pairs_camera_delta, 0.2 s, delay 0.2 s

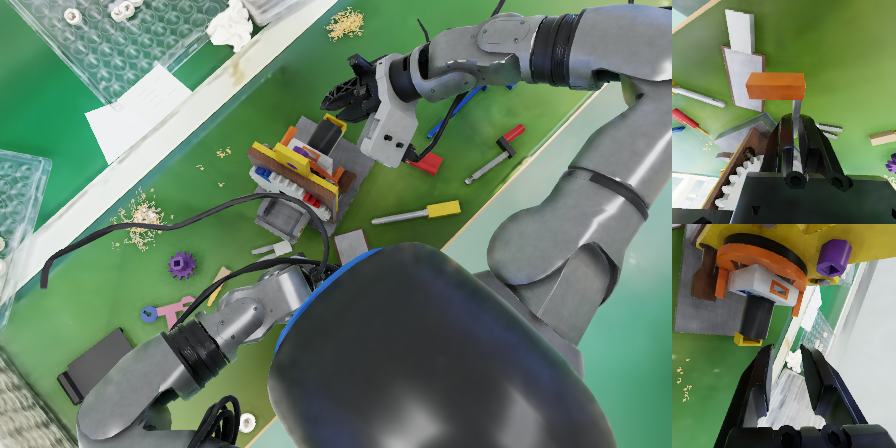R 0 -140 637, -71 15 69, -70 -27 -66, 25. L -38 67 710, 9 -2 100, -89 45 9, 5. Camera 765, 0 -19 -98

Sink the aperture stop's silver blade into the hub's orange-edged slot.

R: position x=-1 y=+7 z=-2 rotation rx=+14.2 ry=-13.7 rz=-1.4 grip=-1 | L: position x=+20 y=-8 z=-11 rotation rx=-2.3 ry=+14.7 rz=-12.3 grip=-5
